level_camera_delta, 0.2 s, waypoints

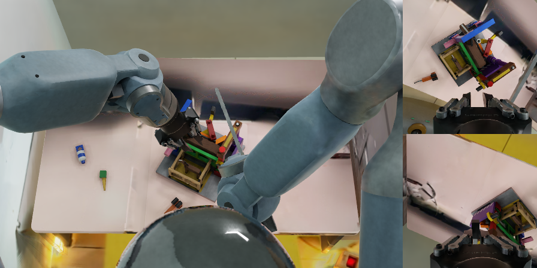R 94 1011 415, 6 85 53, -93 25 -28, 14. L -13 987 447, 34 94 3, 82 -31 49, 23. Camera 1215, 0 90 43, 100 0 0

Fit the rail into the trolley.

R465472476506483496486 L504448491502504499501
